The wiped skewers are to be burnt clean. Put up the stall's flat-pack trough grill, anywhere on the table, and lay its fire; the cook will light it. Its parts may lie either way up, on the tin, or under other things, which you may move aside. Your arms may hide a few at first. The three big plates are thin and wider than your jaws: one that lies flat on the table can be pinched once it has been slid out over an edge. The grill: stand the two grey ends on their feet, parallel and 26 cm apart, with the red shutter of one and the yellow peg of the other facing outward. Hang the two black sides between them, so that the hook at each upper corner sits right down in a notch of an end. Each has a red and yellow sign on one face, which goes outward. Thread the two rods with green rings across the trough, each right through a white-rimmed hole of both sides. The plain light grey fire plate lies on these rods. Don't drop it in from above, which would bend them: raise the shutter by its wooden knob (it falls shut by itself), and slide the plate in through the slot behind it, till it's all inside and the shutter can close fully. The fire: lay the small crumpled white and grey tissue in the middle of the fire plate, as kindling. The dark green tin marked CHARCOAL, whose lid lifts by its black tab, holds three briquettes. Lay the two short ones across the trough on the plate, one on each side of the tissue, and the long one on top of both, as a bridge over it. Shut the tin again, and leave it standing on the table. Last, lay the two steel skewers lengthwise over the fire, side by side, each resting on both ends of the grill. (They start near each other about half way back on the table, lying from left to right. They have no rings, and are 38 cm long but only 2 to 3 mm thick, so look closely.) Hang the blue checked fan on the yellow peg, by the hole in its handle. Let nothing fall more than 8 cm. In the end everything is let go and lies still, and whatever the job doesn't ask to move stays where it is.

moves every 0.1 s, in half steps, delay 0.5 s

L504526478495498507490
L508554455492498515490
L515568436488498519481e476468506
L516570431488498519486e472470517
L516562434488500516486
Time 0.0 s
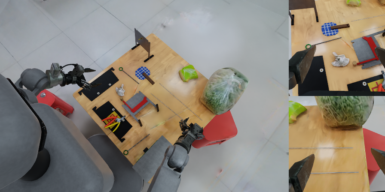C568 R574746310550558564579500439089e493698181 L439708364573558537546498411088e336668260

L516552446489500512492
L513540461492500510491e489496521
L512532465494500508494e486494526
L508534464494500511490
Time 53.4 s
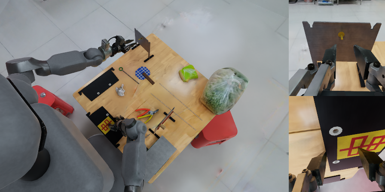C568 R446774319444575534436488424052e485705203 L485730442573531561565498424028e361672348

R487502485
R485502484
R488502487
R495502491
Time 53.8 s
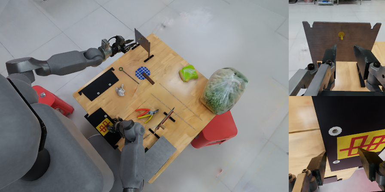C568 R443774317444575534436488424052e484705201 L485730442573531561565498424028e361672348

R497502494
R499502496
R499502496
R499502496
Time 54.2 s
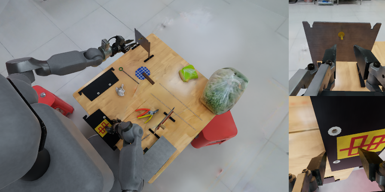C568 R442774315444575534436488424052e483705199 L485730442573531561565498424028e361672348

R497502497
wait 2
L514504512
L528510526
L520508519
L515508519
L519510521
L523508520
L512506513
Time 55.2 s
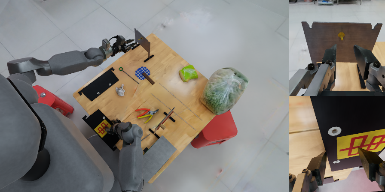C568 R441774314444575534437488424052e483705199 L486731443573531561565498424028e363673348

L508506512
L509506510
L511506509
L510506508
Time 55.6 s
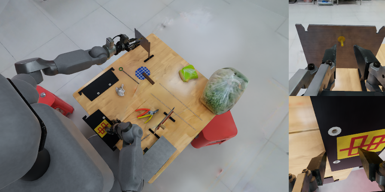C568 R441774314444575534437488424052e483705199 L491732447573530561565498424028e368675349

L508504509
L508504509
L508504509
L507504505
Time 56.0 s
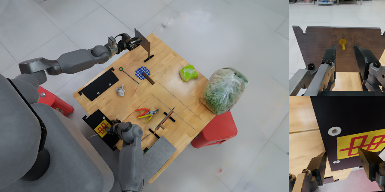C568 R441774314444575534437488424052e483705199 L493733449573530561565498424028e372677350

L503502503501500501472
L501500501501500501472
L500500500500500500482
hold
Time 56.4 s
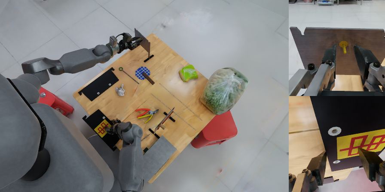C568 R441774314444575534437488424052e483705199 L495734451573530561565498424028e374677351

hold
hold
hold
hold
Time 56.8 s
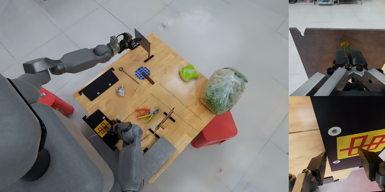C568 R441774314444575534437488424052e483705199 L495734451573531562565499424004e375677351

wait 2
R507496505 L500478497
R514490512 L499456496500502500496
R528468499500496492500 L496450469501516499496
R539448484505492485500 L493454444504526496496
R541452474508486482500 L487472426503532497496
R541468468507486481500 L486478416501536499496
R537478475505488482500 L486476416501538499496
R528480480504490486500 L486480416501538499496e464476492
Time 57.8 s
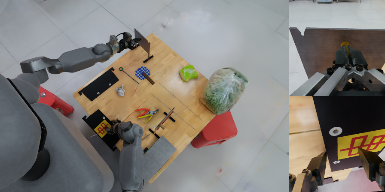C568 R442773314444576533437487423052e485704199 L495731449574532559563498422004e372675351

R526482482505492488500 L487486417501536499496e471484491
R529482482505492488500 L486486421501534499496
R529482479504490486500 L484486423504536499496
R528482477505490485500 L487488420503538497496
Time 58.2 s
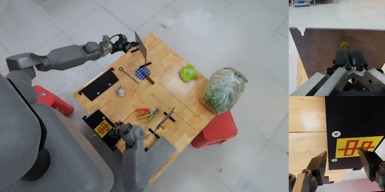C568 R449767307451582530443496418052e492702194 L492727433586531540542498409004e362668351

R528482480505490485500 L486492419501536499496
R525482480505490488500 L486488424501534501496
R526482482505490488500 L486478424503536500496
R526484482505492488500 L491472419503538497496e500500500
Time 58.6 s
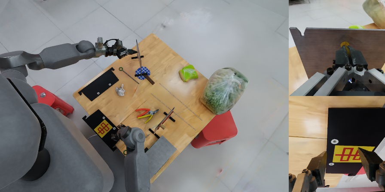C568 R454765301457586528448502414052e497700190 L489725415594531515516498401004e356664351

R526482482505492488500 L491476419503536497496e504506499
R527482479504490486500 L494480422500534497496
R527482476504490486500 L491496419500536497496
R527480479504490486500 L494506419500538497496
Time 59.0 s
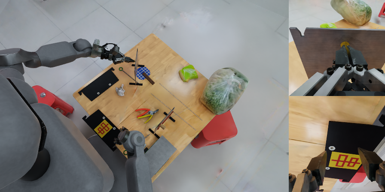C568 R459763296463589527455508411052e502697186 L485724397594531489489498401004e354661352

R527482479504490486500 L493518426501534499496
R525482480505490488500 L494520433501530499496
R525484480505490488500 L496518445501524499496
R524484481505490488500 L500516455500520497496
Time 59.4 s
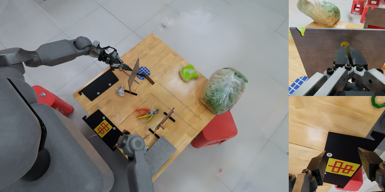C568 R464761290470592526462514409052e507694182 L482722379588531463462498407004e355661352

R525482477504490486500 L500508470500516497496
R530480473505488485500 L501506480500510500496
R522482477503490489500 L503500494
R518486484503494492500
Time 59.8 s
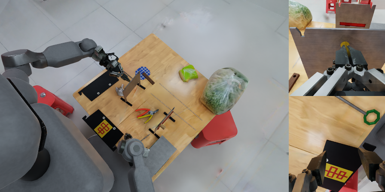C568 R470759285477594526470518407052e511690178 L480726363576531443441499419004e360665353

R509492495503496494500 L504496502e501488510
R503494500 L504496502e501488510
R500494506 L501498504
R500494506
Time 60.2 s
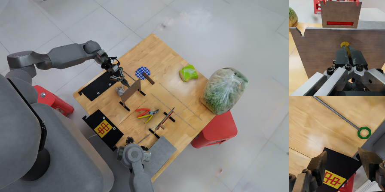C568 R475756279484595526478522405052e515685174 L479729357570530436433498426004e364667353

R500494506
R501494507
R501496504
R501498504
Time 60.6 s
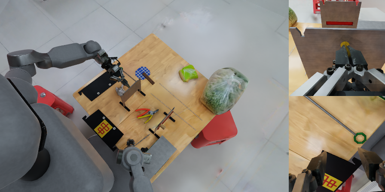C568 R477756277487596526481524405052e517683172 L479728357570530436433499426004e364666354

R501498504
hold
hold
hold
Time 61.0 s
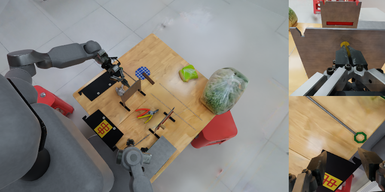C568 R476755277487595527481524405052e517683172 L480728357570530436433499426004e364666354

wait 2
L500504500
L499508499
L499512499
L499514499
L497516497
L497516497e504494507
L499516496e505492509
L497514500
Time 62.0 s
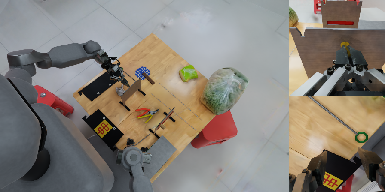C568 R477755277487595527481524405052e517683172 L479729357571530436433499426004e364666354

L499512501
L501510499
L502508496
L499510496
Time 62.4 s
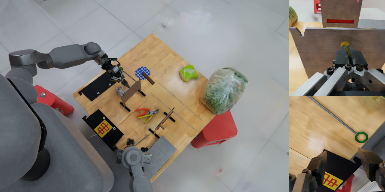C568 R477755277487595527481524405052e517683172 L479732357571530436433499426004e365667355

L499506496
L499504496
L499504496
L499504496
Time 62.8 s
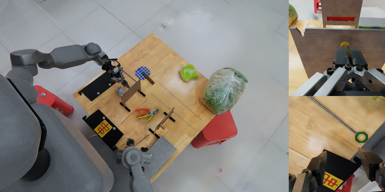C568 R477755277487595527481524405052e517683172 L479734358571530436433499426004e366667355

L499504496
L499502496
L499502496
L499502496
L500502497
hold
L500500500
L500500500
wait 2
L500500500500500500526
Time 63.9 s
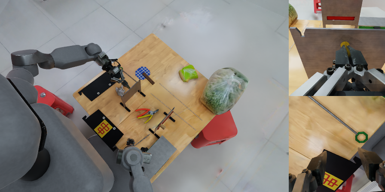C568 R477755277487595527481524405052e517683172 L479734357571530436433499426004e366667355

L500500500500500500526
L500500500500500500522
L500500500500500500507
hold
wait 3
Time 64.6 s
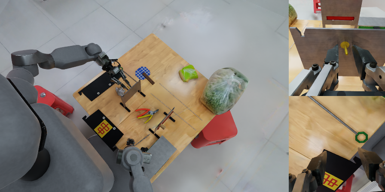C568 R477755277487595527481524405052e517683172 L479734357570530436433499426025e367667355

L475490523
L451480547
L445486547505490509500
L452496524508484517500
L457510479507486523500
L468518459508484527500
